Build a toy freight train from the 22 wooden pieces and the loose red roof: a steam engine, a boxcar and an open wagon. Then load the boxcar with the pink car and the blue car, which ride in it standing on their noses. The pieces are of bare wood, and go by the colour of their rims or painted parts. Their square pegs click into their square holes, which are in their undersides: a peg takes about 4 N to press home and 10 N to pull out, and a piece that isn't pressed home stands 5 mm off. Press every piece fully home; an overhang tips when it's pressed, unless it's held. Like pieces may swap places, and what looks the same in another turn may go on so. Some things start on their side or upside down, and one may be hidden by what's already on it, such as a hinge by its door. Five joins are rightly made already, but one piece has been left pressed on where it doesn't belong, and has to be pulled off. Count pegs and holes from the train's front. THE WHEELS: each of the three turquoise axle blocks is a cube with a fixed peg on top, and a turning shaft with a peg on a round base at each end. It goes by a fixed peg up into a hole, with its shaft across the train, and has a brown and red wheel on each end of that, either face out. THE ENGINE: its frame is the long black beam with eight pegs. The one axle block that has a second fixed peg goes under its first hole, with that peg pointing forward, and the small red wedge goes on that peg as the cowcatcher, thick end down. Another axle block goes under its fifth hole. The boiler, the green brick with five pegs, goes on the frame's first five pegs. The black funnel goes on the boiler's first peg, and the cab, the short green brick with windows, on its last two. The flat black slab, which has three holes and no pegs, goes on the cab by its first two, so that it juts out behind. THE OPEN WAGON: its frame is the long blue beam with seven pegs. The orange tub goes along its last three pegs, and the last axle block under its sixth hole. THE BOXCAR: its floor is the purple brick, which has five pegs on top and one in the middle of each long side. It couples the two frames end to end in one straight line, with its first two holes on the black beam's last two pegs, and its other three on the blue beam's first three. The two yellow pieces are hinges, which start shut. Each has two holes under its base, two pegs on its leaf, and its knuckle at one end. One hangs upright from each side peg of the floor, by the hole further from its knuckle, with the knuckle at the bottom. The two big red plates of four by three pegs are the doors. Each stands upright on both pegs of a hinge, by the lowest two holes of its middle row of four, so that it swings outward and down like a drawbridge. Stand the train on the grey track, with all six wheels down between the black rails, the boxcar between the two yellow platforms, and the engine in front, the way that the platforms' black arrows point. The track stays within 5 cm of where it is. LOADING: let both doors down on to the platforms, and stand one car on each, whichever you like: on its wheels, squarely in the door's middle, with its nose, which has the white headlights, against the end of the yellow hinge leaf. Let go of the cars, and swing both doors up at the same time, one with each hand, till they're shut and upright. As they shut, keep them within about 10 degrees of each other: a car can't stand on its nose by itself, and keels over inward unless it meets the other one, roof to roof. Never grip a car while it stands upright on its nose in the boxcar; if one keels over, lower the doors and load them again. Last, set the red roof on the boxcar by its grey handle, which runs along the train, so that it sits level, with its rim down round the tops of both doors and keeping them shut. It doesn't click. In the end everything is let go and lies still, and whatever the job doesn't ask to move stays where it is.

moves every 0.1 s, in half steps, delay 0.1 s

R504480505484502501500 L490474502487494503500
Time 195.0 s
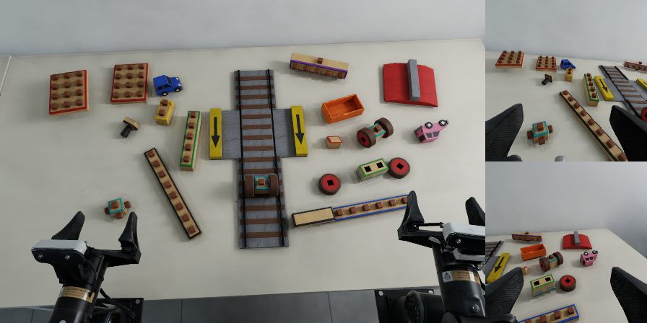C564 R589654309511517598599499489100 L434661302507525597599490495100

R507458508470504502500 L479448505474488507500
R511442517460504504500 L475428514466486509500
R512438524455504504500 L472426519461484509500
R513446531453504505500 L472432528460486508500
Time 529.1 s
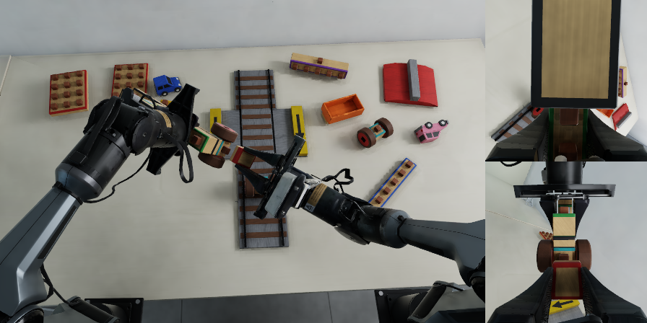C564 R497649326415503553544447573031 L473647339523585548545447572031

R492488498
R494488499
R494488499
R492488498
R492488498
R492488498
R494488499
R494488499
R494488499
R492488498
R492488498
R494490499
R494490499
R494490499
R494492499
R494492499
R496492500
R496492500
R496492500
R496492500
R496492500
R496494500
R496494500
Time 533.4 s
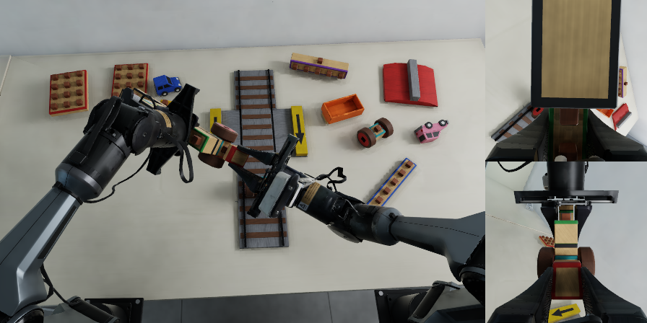C564 R494648326415500552544447572031 L473647339523585548545447572031

R496496500
R497496501
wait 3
R498498499
R497496496500502500490
R499498497
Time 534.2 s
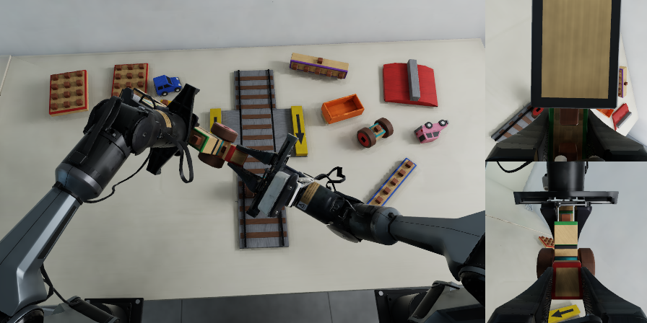C564 R494647326415499552545447572031 L473647339523585548545447572031

hold
R502498501
R502500501
hold
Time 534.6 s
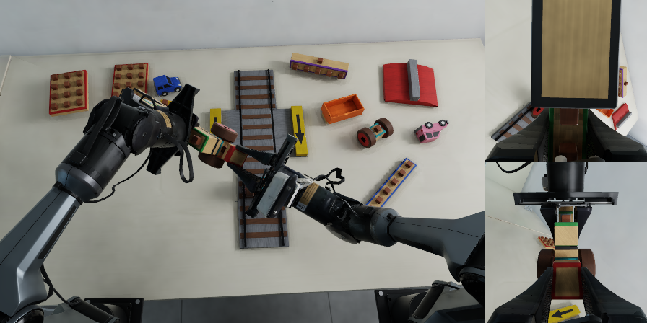C564 R493647326415499553545447572031 L473647339523585548545447572031

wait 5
R499502502
R498504504
R498502504
R496504503
R494506503
R494506503
R494506503
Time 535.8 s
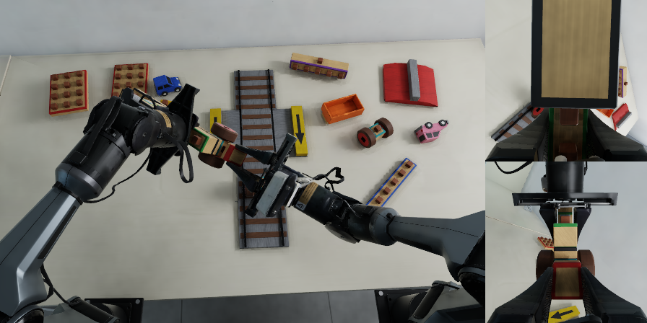C564 R493647327415499553545447572031 L473647340523585548545447572031

R495508502499498497490
R495508502
R495508502
R496508500
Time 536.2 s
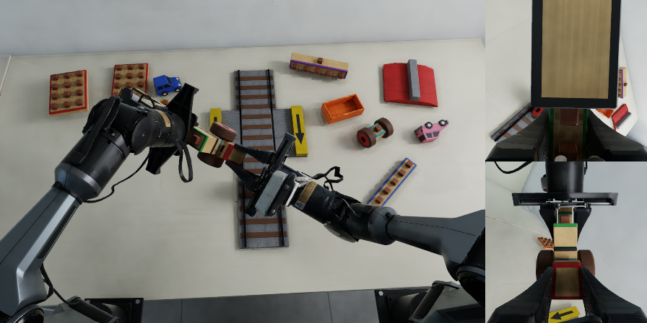C564 R493647327415499552545447572031 L472647340523585548545447572031

R496508500
R496508500
R496508500
R496508500
R497508501
R497508501
R497506501
R498506499
R498506499
R498506499
R499506502
R499506502
R499506502
R498506499
R498506499
R514500489
R531496480
R529496479
R535494484 L495500502
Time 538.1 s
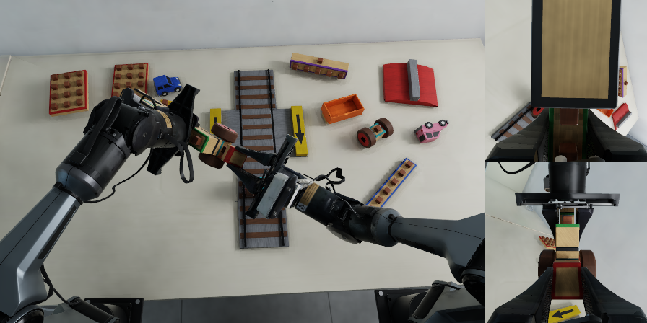C564 R494647325414500552543446572031 L473647339524585548545447572031

R539492493 L494500503
R543494495498500504490 L494500503
R530496495 L494500503
R511498497 L494500503
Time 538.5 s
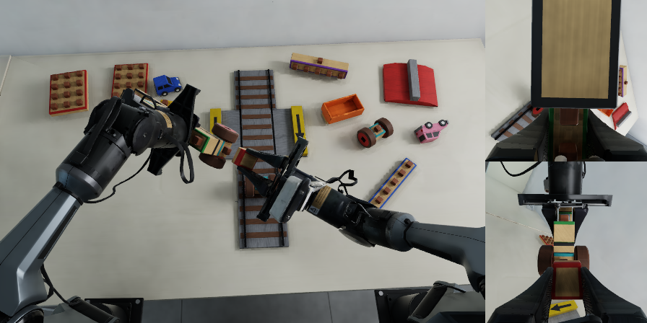C564 R499647324414501551543446572031 L473647339524585548545447572031

R498494499 L494500503
R494494503 L494500503
R488496505 L495500502
R486496506 L496500503
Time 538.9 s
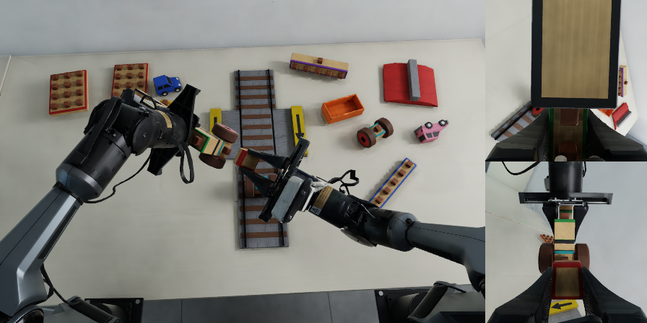C564 R498647324414501551543446573031 L473647339524585548545447572031

R486496506 L496500503
R491496504 L496500503
R496494503 L496500503
R499494502 L496500503
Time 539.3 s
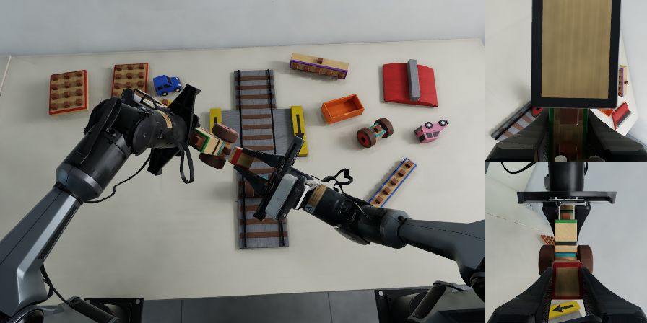C564 R497648325414501551543447573031 L473647339524585548545447572031

R500494500
R500494500
R502494501
R502494501
R502494501
R502494501
R502494501
R500494500
R500494500
R502494501
R502494501
R502494501
R502494501
R502494501
R502496501
hold
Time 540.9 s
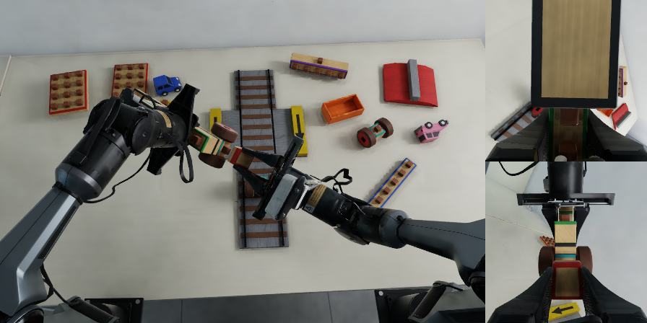C564 R496647325414499551544447573031 L473647339523585548545447572031

hold
hold
hold
R495502502
R490504506
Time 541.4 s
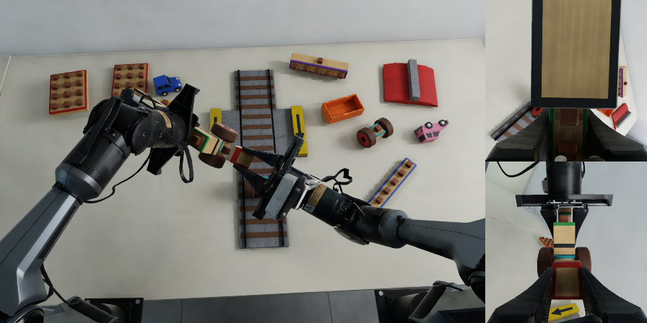C564 R496647325414499552544447573031 L473647339523585548545447572031

R486504509
R487500507
R489498503
R490498502
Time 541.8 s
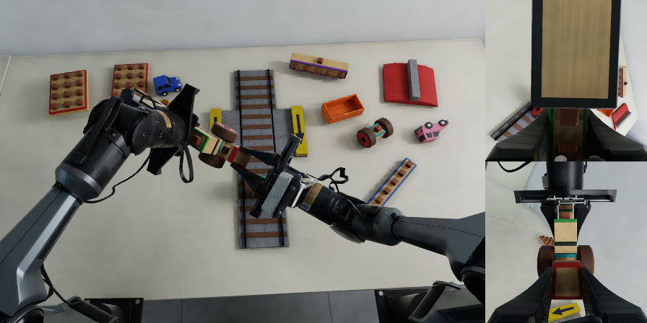C564 R495648326414500552544447573031 L473647339523585548545447572031

R490496502
R491496500
R493496501
R496496500
